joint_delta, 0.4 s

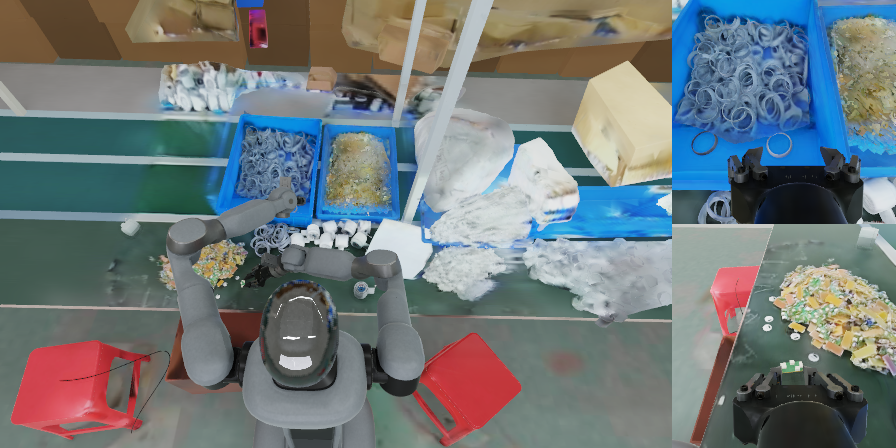R joints -2 89 -74 65 54 -17 -22, 414 294 33, -3 74 -67, 100 4 0, 29. L joints -21 -62 77 -71 -131 22 -45, 738 116 166, 61 -1 -79, -3 -100 -1, 79. Camera -185 -48 1427, 54 -2 -84, 1 -100 2

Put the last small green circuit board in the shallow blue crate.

R519445536579495463496472 L500500500500500500500501
